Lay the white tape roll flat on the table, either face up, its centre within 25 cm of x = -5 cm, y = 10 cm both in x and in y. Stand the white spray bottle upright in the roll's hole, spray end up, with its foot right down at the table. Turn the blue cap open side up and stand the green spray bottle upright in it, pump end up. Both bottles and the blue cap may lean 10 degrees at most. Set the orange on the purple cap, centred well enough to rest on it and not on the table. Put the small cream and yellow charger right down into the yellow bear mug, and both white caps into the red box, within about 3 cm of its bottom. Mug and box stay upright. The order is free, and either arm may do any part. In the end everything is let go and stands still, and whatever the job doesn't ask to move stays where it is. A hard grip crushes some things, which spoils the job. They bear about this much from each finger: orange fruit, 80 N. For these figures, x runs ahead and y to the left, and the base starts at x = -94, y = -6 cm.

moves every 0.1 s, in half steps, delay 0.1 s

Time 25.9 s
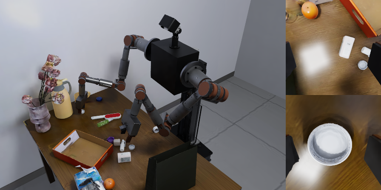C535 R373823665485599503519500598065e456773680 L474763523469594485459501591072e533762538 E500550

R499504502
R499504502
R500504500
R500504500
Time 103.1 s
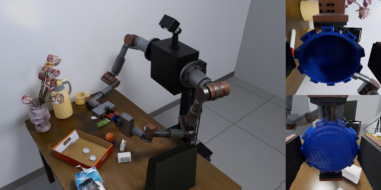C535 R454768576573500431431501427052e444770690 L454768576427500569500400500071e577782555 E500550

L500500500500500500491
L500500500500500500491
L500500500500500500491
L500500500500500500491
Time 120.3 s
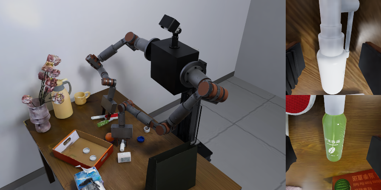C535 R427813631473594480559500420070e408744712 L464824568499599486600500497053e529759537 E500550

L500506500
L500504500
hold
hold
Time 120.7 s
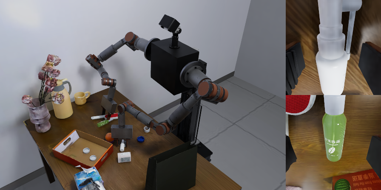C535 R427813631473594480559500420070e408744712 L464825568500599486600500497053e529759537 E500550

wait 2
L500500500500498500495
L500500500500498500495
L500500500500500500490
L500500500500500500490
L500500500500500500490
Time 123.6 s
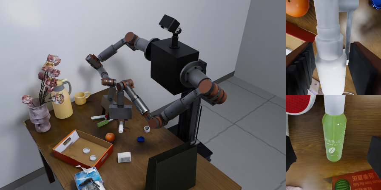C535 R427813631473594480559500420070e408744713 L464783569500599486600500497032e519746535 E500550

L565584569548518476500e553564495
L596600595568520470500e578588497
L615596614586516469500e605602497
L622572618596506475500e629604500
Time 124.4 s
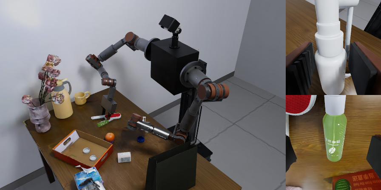C535 R427813631473594480559500419070e408744713 L502807609521549585598495479032e561779535 E500550

L530494497551462501500e627528515
L522498488533468500500e600514513
L512500489519480500500e560506509
L506502494504492500500e524502503
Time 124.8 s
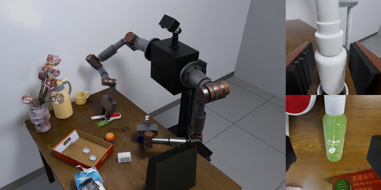C535 R427813631473594480559500419070e408744713 L508806609497516599600500503032e586785538 E500550

hold
hold
hold
hold
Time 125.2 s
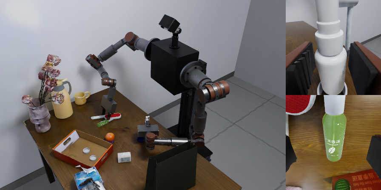C535 R427813631473594480559500420070e408744713 L508805608494515599600500506032e588785539 E500550

L500504504
L497508508
L498512503502500501505
L499516502e495500474
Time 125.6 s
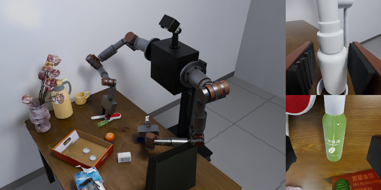C535 R427813631473594480559500420070e408744713 L508807609494515599600500506030e588785538 E500550

L500516500e496498469
L501514498
L500514500
L500512500
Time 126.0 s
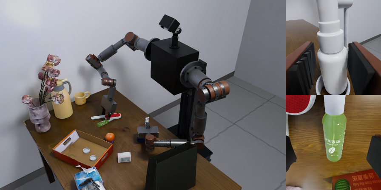C535 R427813631473594480559500420070e408744713 L507810609494514599600501506030e588785535 E500550

L500510500
L500508500e497498479
L500508500e496498476
L501510498
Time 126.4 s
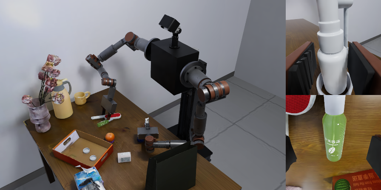C535 R427813631473594480559500420070e408744713 L507812609494514599600501506030e587785533 E500550

L500506500
L500506500
L500506500
L500504500
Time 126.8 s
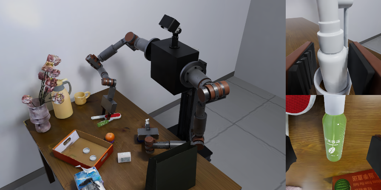C535 R427813631473594480559500420070e408744713 L508814609494514599600501506030e587785532 E500550

L500504500e497498486
L500504500e496498483
L501506498
L500504500
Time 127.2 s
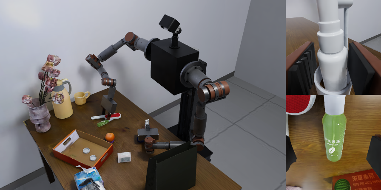C535 R427813631473594480559500420070e408744713 L507815609494514599600501506030e586785530 E500550

L500504500
L500504500
L500506500
L500506500
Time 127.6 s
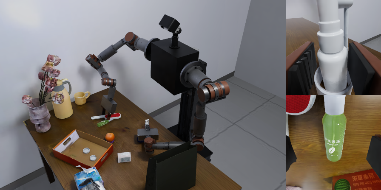C535 R427813631473594480559500420070e408744713 L507815609494513599600501506030e586785530 E500550

L498506499
L500506500
L500500500
L500500500
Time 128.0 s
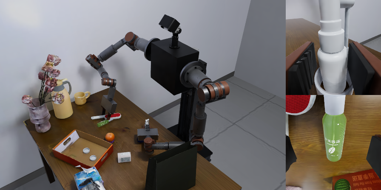C535 R427813631473594480559500420070e408744713 L507815610494513599600501505030e585785530 E500550

hold
hold
L500502500500500500539
L500502500500500500539
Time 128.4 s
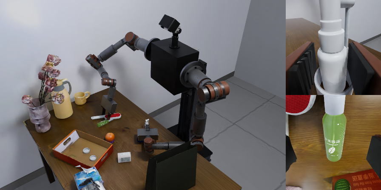C535 R427813631473594480559500420070e408744713 L507816610494513599600501505039e585785530 E500550

L500500500500500500519
hold
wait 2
L501464479
L503428457
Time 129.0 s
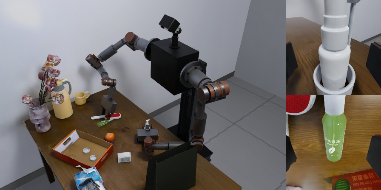C535 R427813631473594480559500420070e408744713 L507815609494514599600500505069e585785530 E500550

L505420451
L504420453
L501454472
L500490493
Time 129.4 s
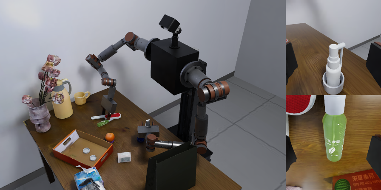C535 R427813631473594480559500419070e408744713 L508799600494514599600501506069e589784523 E500550

hold
hold
L499492497e500500507
L498468492503502502500e497502524
L499442483506502506500e494504543
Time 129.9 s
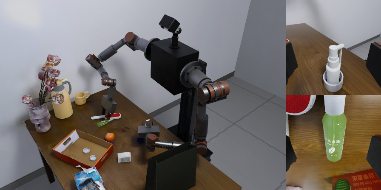C535 R427813631473594480559500420070e408744713 L508797598495514599600501505069e589784524 E500550

L505428473506502506500e494504560
L512428465e493504571
L520438461499498502500e490500576
L524452461497496501500e491496575
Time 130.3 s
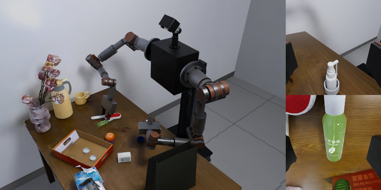C535 R427813631473594480559500419070e408744713 L511783592497511599600503503069e587785536 E500550

L531468465497496498500e491494567
L528482475496496495500e493494552
L516490486e496496533
L506496494e497498512
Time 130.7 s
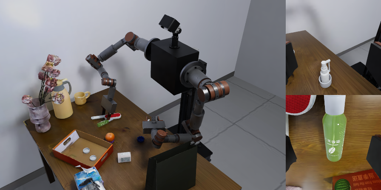C535 R427813631473594480559500419070e408744713 L517777585495514599600502505069e586784549 E500550

hold
hold
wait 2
R498510496500500500495
R495518492500500500495
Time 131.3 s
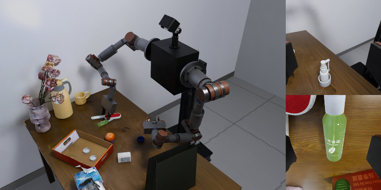C535 R427813631473594480559500419069e408744712 L517777585494514599600501505069e586784550 E500550

R495516492502500501493
R497516493500500500493
R497514493500498500493
R499508497503498499493
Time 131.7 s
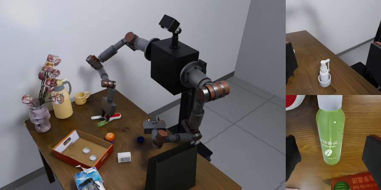C535 R426816629473594480559500420059e409745712 L517777585494514599600501505069e586784550 E500550

R499508497500500500493
R497510498500500500494
R497512498
R497510498
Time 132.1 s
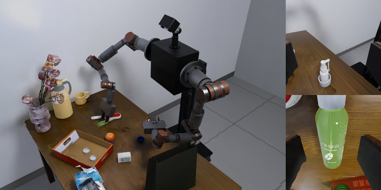C535 R425818629473594480560500420051e409746712 L517777585494514599600501505069e586784550 E500550

R498508499
R498508499
R498508499
R498506499
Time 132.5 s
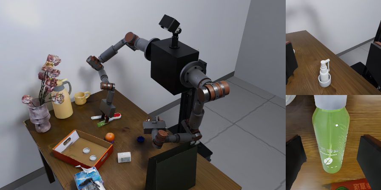C535 R425820628473594480560500420050e409747711 L517777585494514599600501505069e586784550 E500550

R498506499
R498506499
R498504499
R498504499
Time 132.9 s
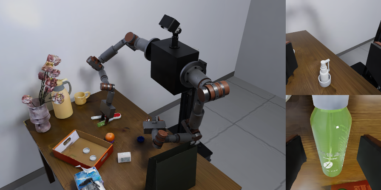C535 R424822628473594480560500420050e410747711 L517777585494514599600501505069e586784550 E500550

R500504500
R500504500
R498504499
R498504499
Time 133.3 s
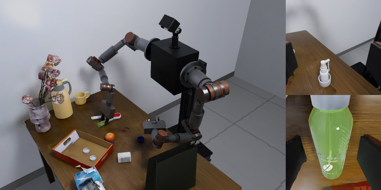C535 R424823628473594480560500420050e410747711 L517777585494514599600501505069e586784550 E500550

R500504500
R500504500
R498504499
R498504499
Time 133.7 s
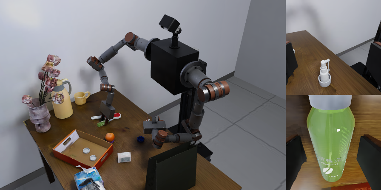C535 R424823627473594480560500420050e410748711 L517777585494514599600501505069e586784550 E500550

R500504500
hold
hold
hold
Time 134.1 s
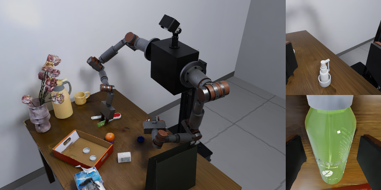C535 R424824627473594480560500420050e410748711 L517777585494514599600501505069e586784550 E500550

hold
R500500500500500500495
R500500500500500500495
R500500500500500500490
R500500500500500500490
R500500500500500500490
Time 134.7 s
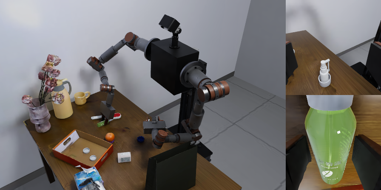C535 R424824627473594480560500420040e410748711 L517777585494514599600501505069e586784550 E500550

R500500500500500500490
R500498500500500500490
R500500500500500500490
R500500500500500500490
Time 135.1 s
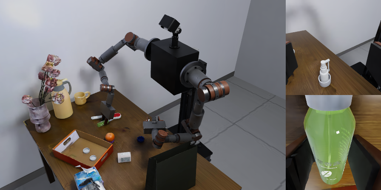C535 R424824627473594480560500420032e410748711 L517777585494514599600501505069e586784550 E500550

R500498500500500500505
hold
R500456500
R500414500
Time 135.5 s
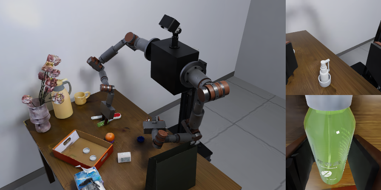C535 R425823628474595481560501420032e410747711 L517777585494514599600501505069e586784550 E500550

R498400496
R494398494
R498398496
R498398496
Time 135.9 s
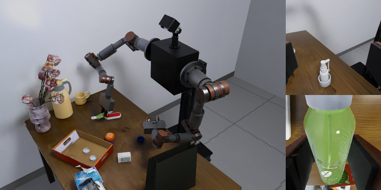C535 R424803628473595481560501420032e405740708 L517777585494514599600501505069e586784550 E500550

R498442496
R498484496
hold
hold
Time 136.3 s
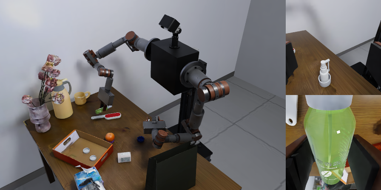C535 R424792627473594480561500420032e403735706 L517777585494514599600501505069e586784550 E500550

hold
R508504495499502494500e504506498
R528518482501508484500e515520488
R557536465500514469500e529540473
R587546448501518453500e543558468
R610550441504524441500e558570460
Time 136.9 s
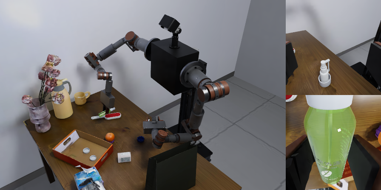C535 R433797622488598482553491416032e407741703 L517777585495514599600501505069e585784550 E500550

R629546432504530429500e573578458
R645538425505536420500e586582459
R647524422508540415500e597578461
R643512422511542415500e605574464
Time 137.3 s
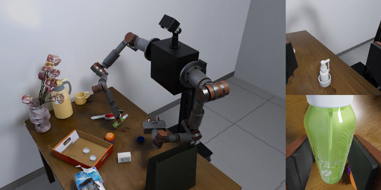C535 R461806606537591481519472406032e423757695 L517777585495514599600501505069e585784550 E500550

R629502425512542416500e608564470
R609494431513542419500e604554477
R587494439513538426500e595542484
R566496451513532437500e581530487
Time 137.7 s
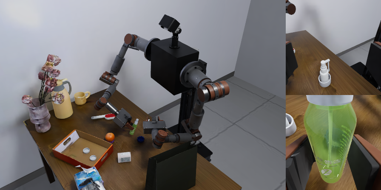C535 R486806590577556468473483405032e444770689 L517777585495514599600501505069e585784550 E500550

R543496465511524455500e561520493
R523500481507514474500e535512496
R509500494502506489500e513504501
hold
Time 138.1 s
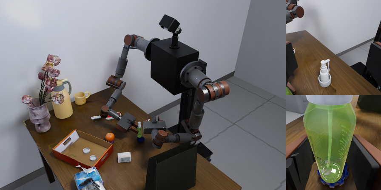C535 R494806584584535459456501410032e456774687 L517777585495514599600501505069e585784550 E500550

hold
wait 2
R505502496
R510504492
R511504490
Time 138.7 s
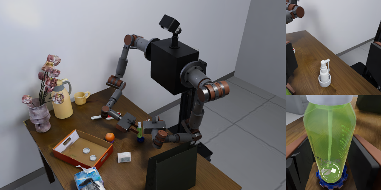C535 R495806583584534458455501411032e457774687 L517777585495514599600501505069e585784550 E500550

R506508494
R501510498
R500510500
R500510500
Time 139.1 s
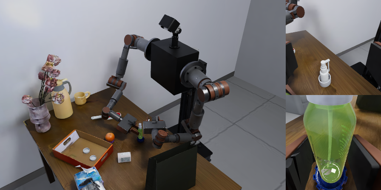C535 R495808582584534458455501411032e458774686 L517777585495514599600501505069e585784550 E500550

R500508500
R500506500
R500506500
R500506500
